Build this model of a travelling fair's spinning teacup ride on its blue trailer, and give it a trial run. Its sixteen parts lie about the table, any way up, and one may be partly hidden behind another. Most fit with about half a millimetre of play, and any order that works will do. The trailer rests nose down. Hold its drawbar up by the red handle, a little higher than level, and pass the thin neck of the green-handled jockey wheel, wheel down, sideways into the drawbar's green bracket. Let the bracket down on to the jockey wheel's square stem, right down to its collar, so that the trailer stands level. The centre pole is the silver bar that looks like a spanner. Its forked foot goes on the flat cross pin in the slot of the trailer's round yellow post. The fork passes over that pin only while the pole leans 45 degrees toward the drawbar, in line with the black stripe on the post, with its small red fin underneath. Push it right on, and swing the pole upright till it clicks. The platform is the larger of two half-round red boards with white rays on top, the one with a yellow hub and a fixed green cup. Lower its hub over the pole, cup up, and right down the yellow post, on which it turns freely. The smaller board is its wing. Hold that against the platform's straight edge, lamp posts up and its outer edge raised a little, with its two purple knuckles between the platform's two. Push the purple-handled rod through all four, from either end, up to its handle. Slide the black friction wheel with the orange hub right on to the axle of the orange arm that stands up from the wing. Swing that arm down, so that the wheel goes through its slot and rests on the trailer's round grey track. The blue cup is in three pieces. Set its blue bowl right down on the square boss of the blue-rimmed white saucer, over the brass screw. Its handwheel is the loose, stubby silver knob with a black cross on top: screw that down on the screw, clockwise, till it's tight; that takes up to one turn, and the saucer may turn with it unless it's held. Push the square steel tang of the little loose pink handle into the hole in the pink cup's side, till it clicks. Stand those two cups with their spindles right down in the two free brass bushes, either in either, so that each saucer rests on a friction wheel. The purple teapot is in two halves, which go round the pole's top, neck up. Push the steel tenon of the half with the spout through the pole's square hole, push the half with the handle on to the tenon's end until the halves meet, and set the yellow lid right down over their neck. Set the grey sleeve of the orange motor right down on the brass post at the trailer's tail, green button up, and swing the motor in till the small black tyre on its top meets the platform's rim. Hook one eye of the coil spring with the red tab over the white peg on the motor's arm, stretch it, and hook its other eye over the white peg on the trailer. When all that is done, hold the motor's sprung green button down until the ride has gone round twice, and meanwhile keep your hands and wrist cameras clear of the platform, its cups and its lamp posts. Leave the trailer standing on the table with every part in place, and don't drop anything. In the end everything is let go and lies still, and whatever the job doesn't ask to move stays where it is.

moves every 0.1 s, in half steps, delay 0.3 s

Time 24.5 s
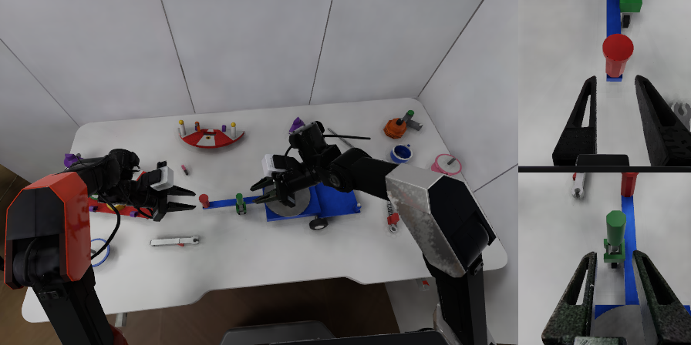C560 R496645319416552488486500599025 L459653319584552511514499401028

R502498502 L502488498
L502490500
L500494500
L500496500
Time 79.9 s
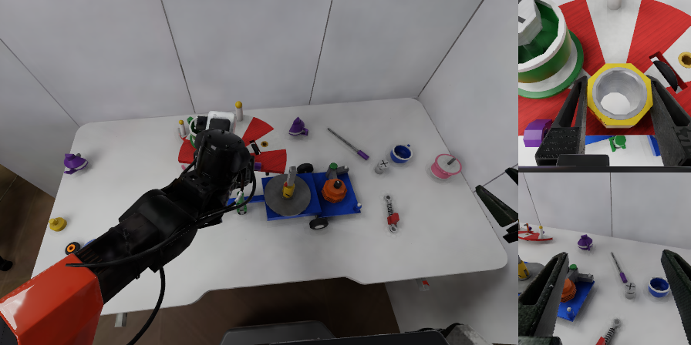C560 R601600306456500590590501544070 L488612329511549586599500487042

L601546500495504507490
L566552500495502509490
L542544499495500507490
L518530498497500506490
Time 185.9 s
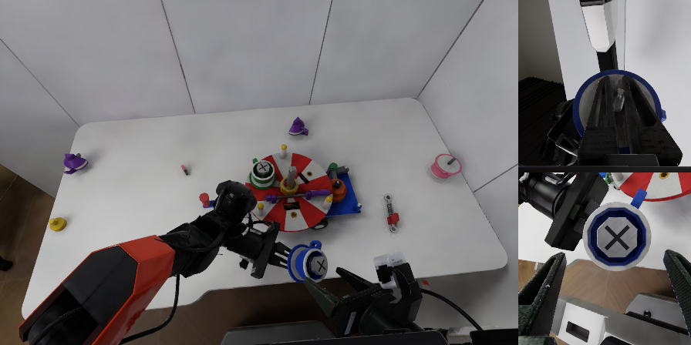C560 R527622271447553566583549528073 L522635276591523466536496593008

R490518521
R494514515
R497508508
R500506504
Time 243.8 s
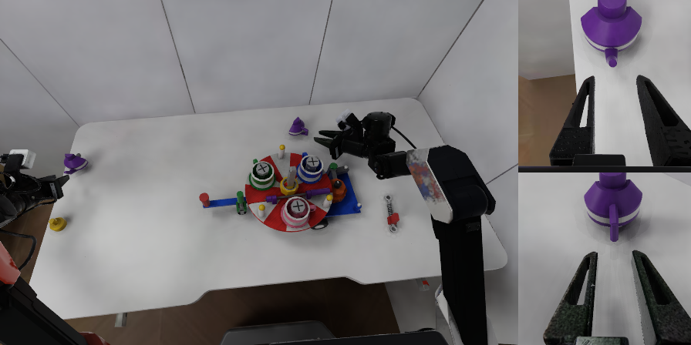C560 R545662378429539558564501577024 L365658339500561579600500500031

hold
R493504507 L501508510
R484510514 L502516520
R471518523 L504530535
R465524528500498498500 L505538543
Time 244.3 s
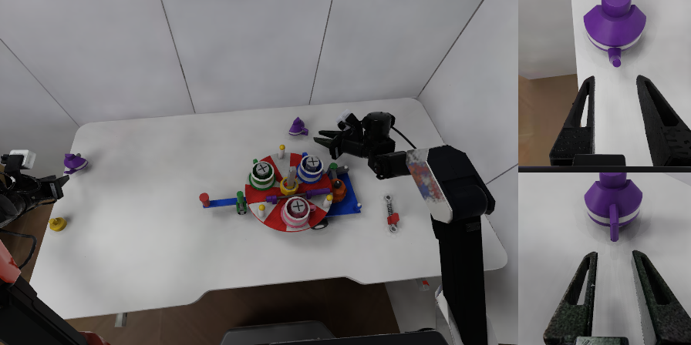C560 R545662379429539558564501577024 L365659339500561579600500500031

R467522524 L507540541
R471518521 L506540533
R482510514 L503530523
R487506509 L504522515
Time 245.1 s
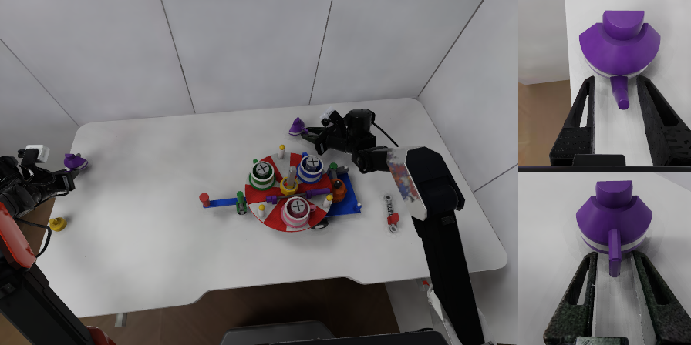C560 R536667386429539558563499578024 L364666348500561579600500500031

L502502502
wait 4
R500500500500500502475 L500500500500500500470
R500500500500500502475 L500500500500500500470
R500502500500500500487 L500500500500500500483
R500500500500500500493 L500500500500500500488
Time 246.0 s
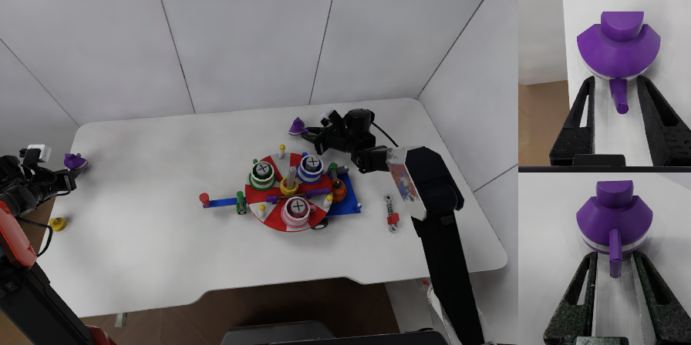C560 R536667386429539558563500578018 L365667349500561579600500500024

R502500500500500500493 L500500500500500500488
R502500500500500500493 L500500500500500500488
R500500500
hold
R502486502 L500484500
R506470503 L498470498
R506454503 L498452498
R502438504 L496436500
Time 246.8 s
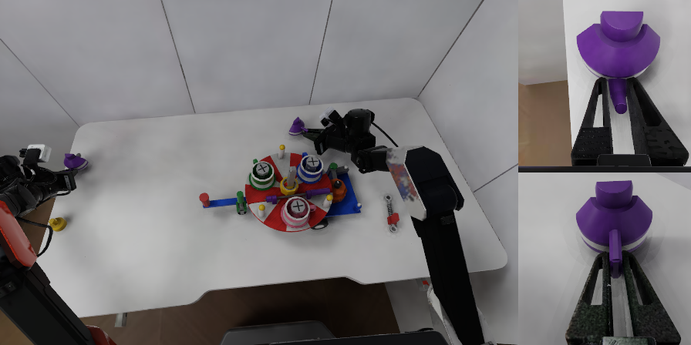C560 R536667386429539558563500578007 L365667349500561579600500500013

R501442506506502501493 L496440504506500505490
R502458504 L498452504506500505490
R502480502 L500472500
R502490502 L498482500
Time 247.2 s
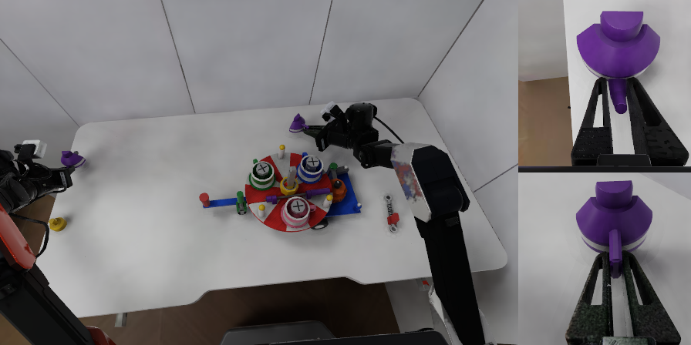C560 R536661385428540557563502578007 L365661348501563578600498500013

R502490502 L498488500
R502490502 L498490500
R502490502 L498490500
R502490502 L498490500
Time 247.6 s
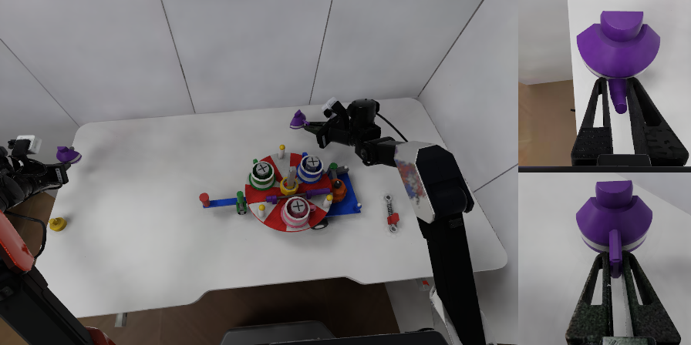C560 R536659385428540557563501578007 L365658349500562579600499500013

R502492502 L500492500
R502496502 L500494500
L500496500
hold
hold
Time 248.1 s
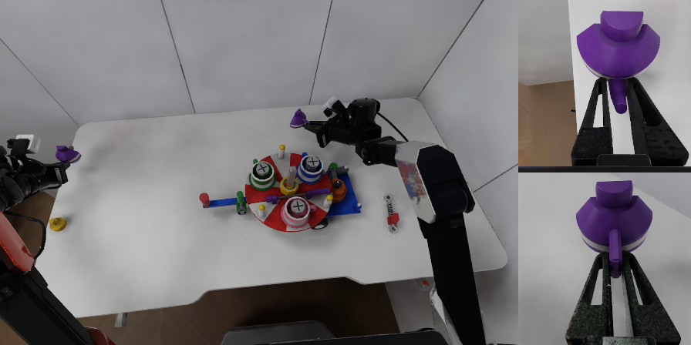C560 R536658385429539558563501578007 L365657349500561579600500500013

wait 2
R503484488500496500493 L520492500500504500490
R505468476500492500493 L540484499500510500490
R512434451500486500493 L578462491500518502490
R516414429500482500493 L612446487498526500490
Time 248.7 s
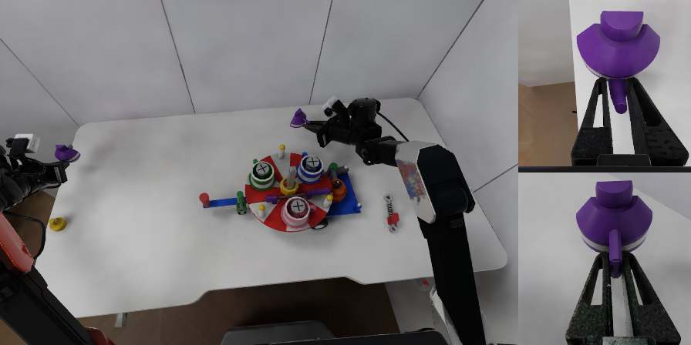C560 R536657385428539558563501578007 L365656349500561579600500500013

R520396418502478500493 L631434479500530500490
R520394416502478502493 L634428473502530502490
R520398416500478502493 L638434474502534502490
R520402414498478500493 L642440476502536500490
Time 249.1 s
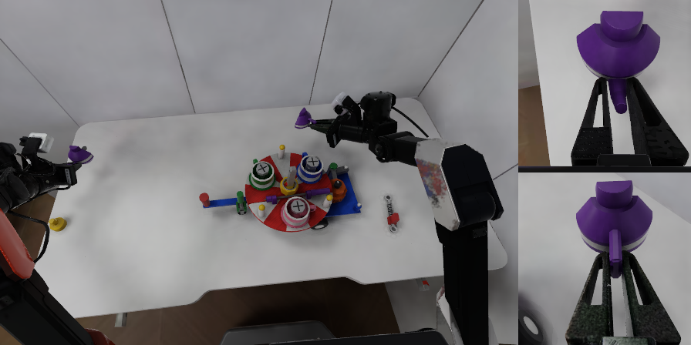C560 R538645375423539550554500584007 L379653346509563577599500489013

R520402414500478500493 L644450486500540500490
R520396416502478500493 L648458493500544502490
R511430409500466500493 L650464495500544500490
R501466403500456500493 L650466491500544500490
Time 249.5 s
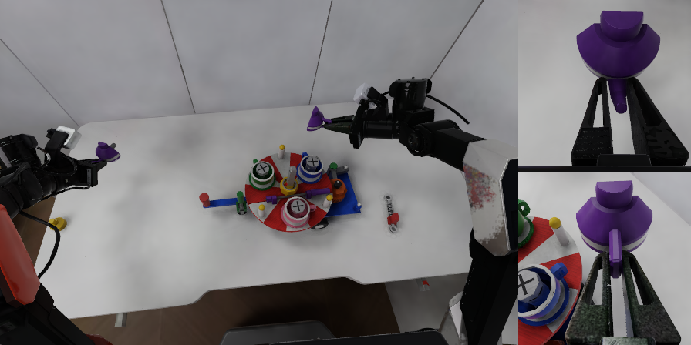C560 R542626358416539536540501592007 L403643342525564573595500468013

R485538420496452502493 L647468481498546500490
R473586438494452501493 L646468473500546498490
R465598456488460501493 L643468464500546498490
R460582461488468501493 L642468456498546500490
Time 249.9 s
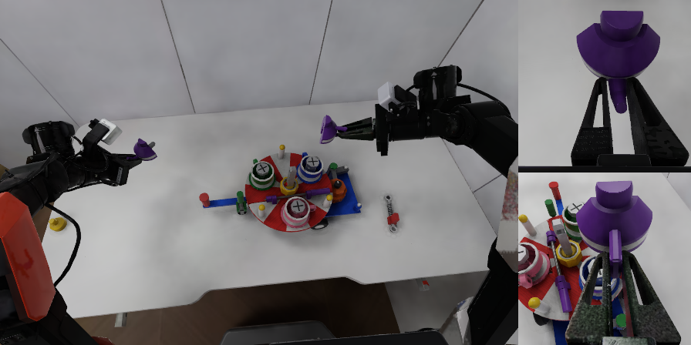C560 R543614340409539515514496599007 L428638340543565563582501443013

R467546474494480501493 L639466448500546498490
R472524481494488501493 L637466443500548498490
R483510490496494502493 L639478450498548498490
R491506493 L643486464500548498490
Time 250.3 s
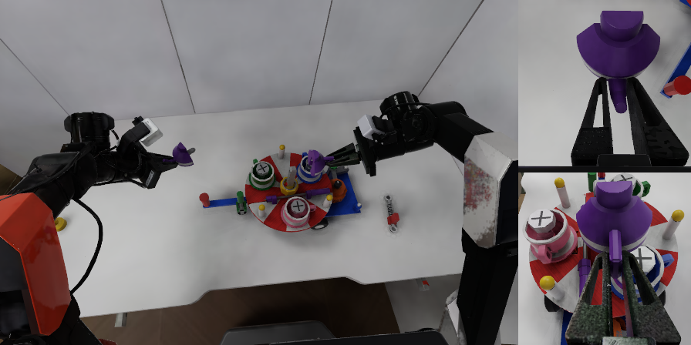C560 R538630332408539491489499599007 L453632333559565548562501422013

R496504496 L643506478498544498490
R496502496 L643526486494540497490
R496502496 L622534490494532499490
R496504496 L602536492494526501490
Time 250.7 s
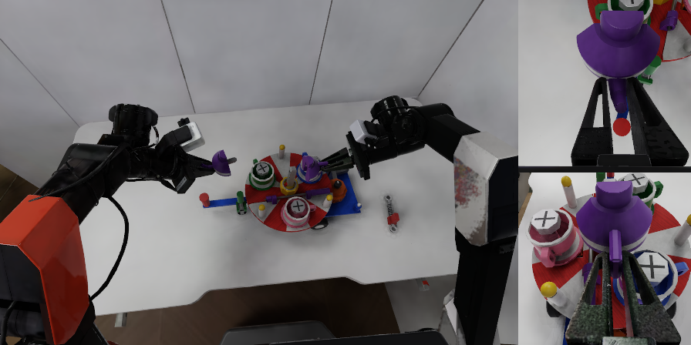C560 R536631330409539487486500599007 L477626326571563531537503407013

R498504498 L569528492494516501490
R498502498 L547522495494510501490
L525516495494504501490
L510512497
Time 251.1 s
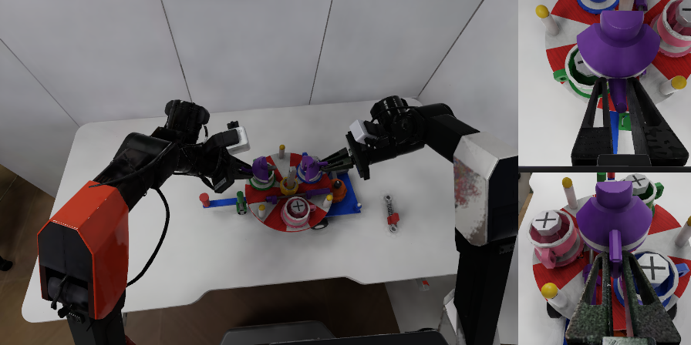C560 R536631330408538487486500599007 L498629325576563517519502402013

L504510496
L502508496
L502506498
L502504498
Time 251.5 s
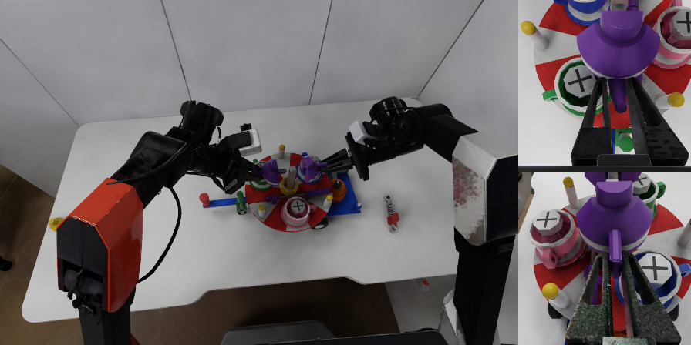C560 R536632330409538486486501599007 L502631324576563513516501401013

L502504498
L500504498
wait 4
L504500500
L510500501
L514500502
L518500502
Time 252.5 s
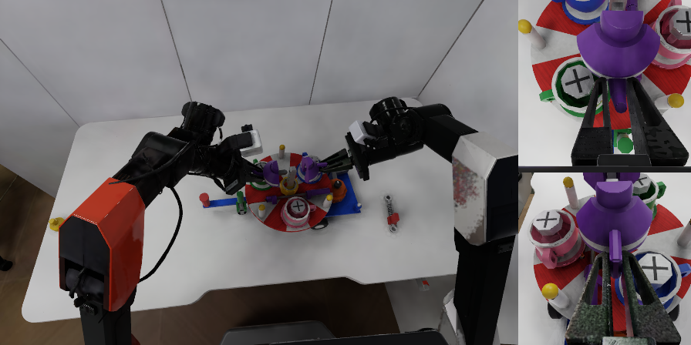C560 R536632330409538486485501599007 L502631324576563513517500401013

L514500502
L514500502
L516500504
L516500504
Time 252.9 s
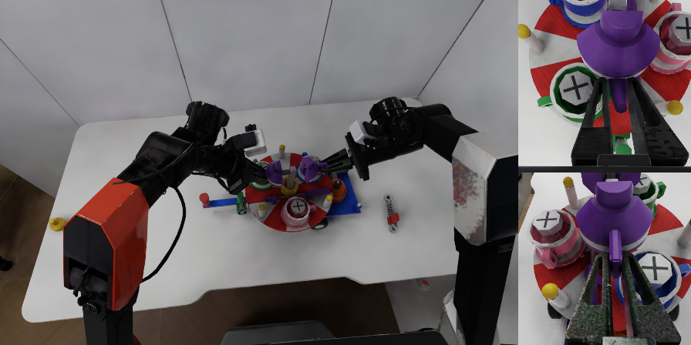C560 R536632330409538486485501599007 L504631324576564512517499401013

L516500504
L516500504
L514500502
L514500502
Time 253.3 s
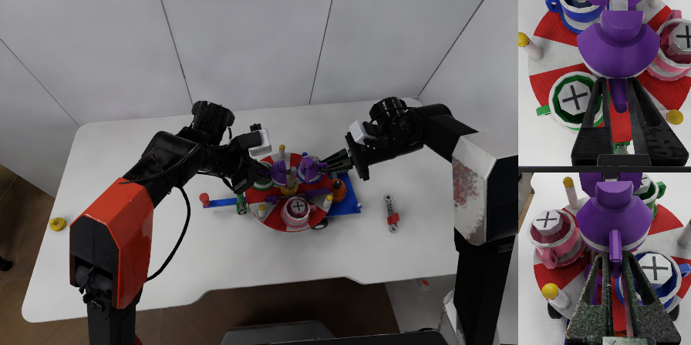C560 R536632330409538486485501599007 L506631324576564513517499401013

L516500502
L514502502
L516500502
L518500502
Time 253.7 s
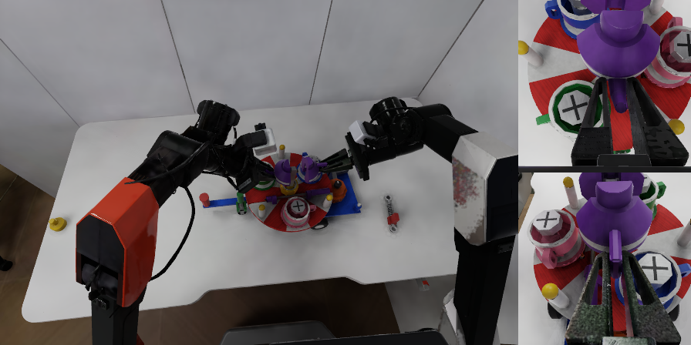C560 R536632330409538486485501599007 L509631325576564513517499401013

L516500502
L510500501
L504500500
hold
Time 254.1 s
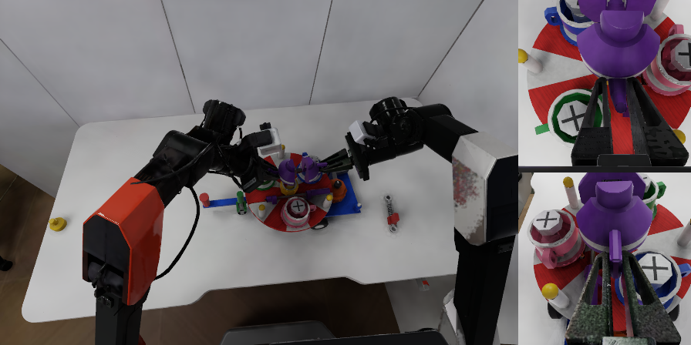C560 R536632330409538486485501599007 L511631325576564513517500401013

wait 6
R496500500
R492500499500500502493
R490500497
R491498495502498502493
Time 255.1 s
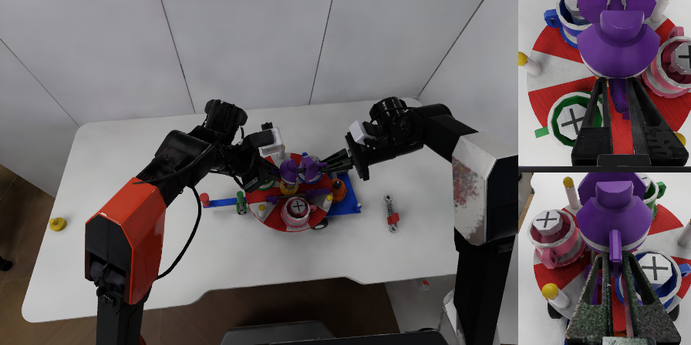C560 R535632330408538486485500599007 L511631325576564513517500401013

R487496494
R484496496
R490496497
R490498497
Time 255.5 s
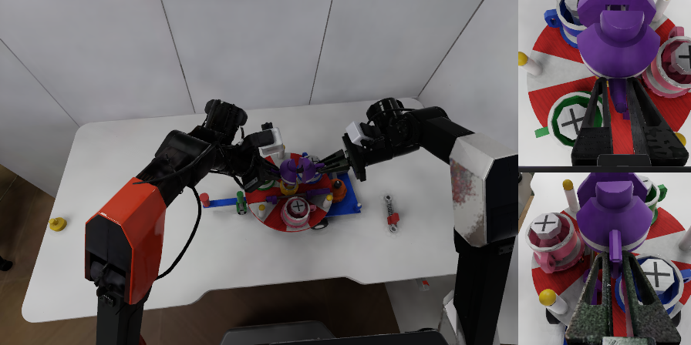C560 R534632330408537486485500599007 L511631325576564513517500401013

R488498499
R490498497
R490498497
R488498497
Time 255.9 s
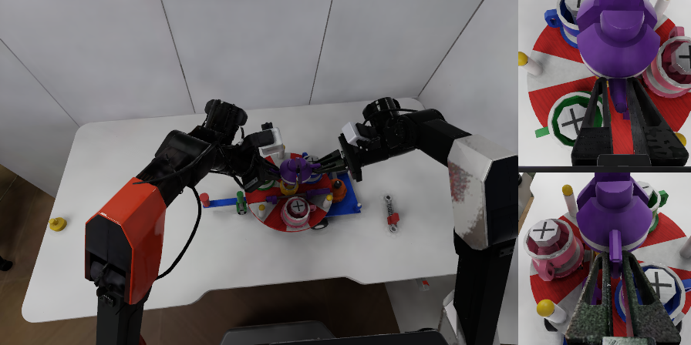C560 R531632329408536486485500599007 L511632325576564513517500401013

R490498497
R490498497
R488498499
R490498499
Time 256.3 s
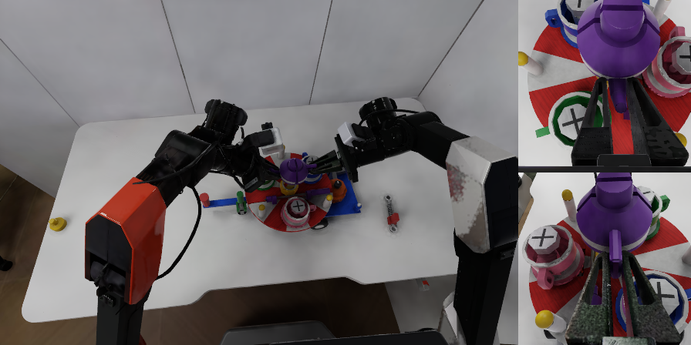C560 R529632329408536486485500599007 L511632325576564513517500401013

R492500497
R500500500500500500493
hold
hold
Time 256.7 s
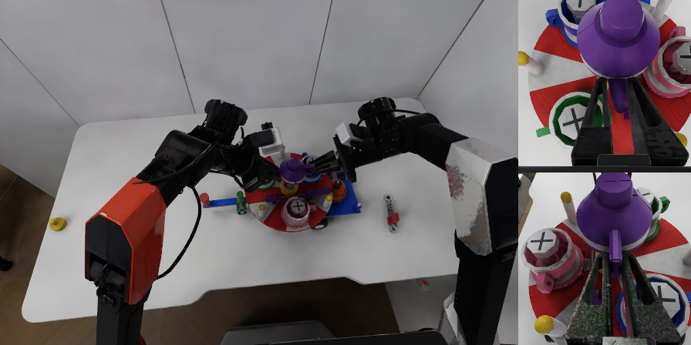C560 R528632329408537486486501599007 L511632326576564513517500401013

hold
R500500498500500500514 L502500500500500500514
R500500500500500500511 L502502500500500500511
R516496504500500500509 L488492499500500500509
R531490508 L466482498
R547484513 L452470496
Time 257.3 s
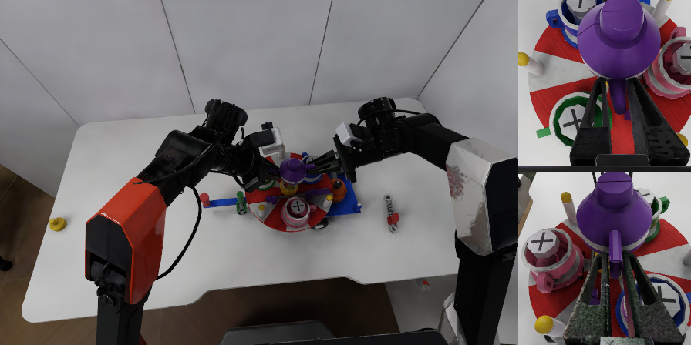C560 R528632329408536486486501599013 L512631326576564513517501401019

R556484517 L444458500
R545488515 L452464500
R531492512 L462472502
R515498506 L476486501
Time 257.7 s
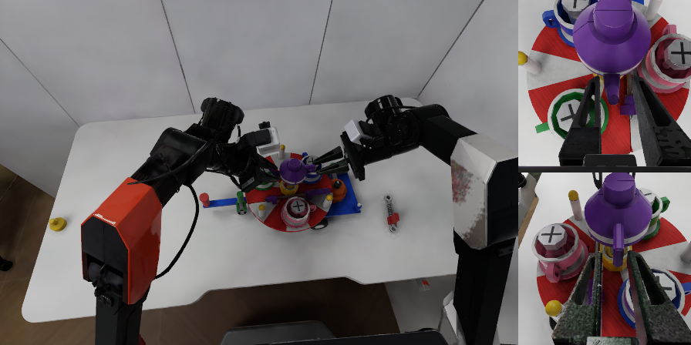C560 R533629329408536485483500599017 L509629324576564511515500401023

R509500505 L484494502
R506502503 L488496501
R506502503 L488498501
R504502502 L488498501
